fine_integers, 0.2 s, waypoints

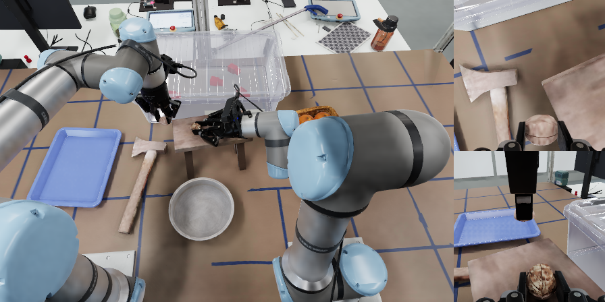R 455 26 209, 28 89 -36, 95 -30 0, 32. L 471 131 246, 0 0 -100, -30 -95 0, 34. Camera -82 -43 935, 52 -3 -85, -6 -100 -1
45549,2573,20903,-17408,-12717,-11899,3157,47126,13053,24644,-31034,4762,10,3419

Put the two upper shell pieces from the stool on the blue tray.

45538,2585,20925,-17388,-12716,-11912,25,48224,23249,19853,-31019,4766,-12,50
